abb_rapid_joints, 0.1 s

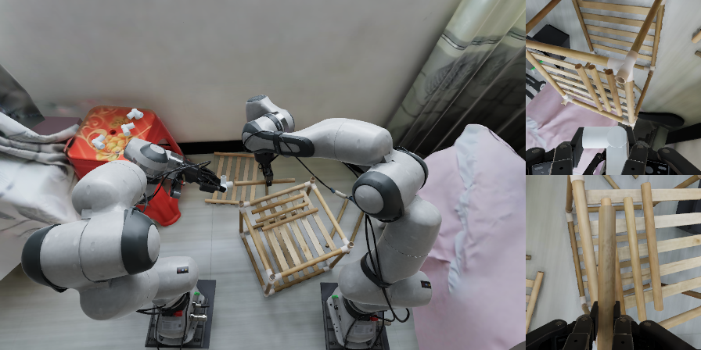R joints -4 22 45 -102 -8 97 120, 409 0 398, -35 -15 -93, -90 -22 37, 18. L joints 10 -18 -2 -151 -57 105 -78, 364 177 434, -6 -82 -57, 88 22 -42, 47. Camera -170 26 1345, 54 0 -84, 2 -100 2
T_ROB_R: MoveAbsJ [-3.6,22.1,45.4,-102.2,-8.0,96.8,119.9], vmax, fine, tool0;
T_ROB_R: g_MoveTo 18.2;
T_ROB_L: MoveAbsJ [10.5,-17.6,-2.2,-151.2,-56.9,104.7,-78.2], vmax, fine, tool0;
T_ROB_L: g_MoveTo 47.2;

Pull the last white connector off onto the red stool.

T_ROB_R: g_MoveTo 0.0;
T_ROB_L: MoveAbsJ [11.0,-17.9,-1.6,-151.1,-56.1,104.1,-78.0], vmax, fine, tool0;
T_ROB_L: g_MoveTo 7.2;
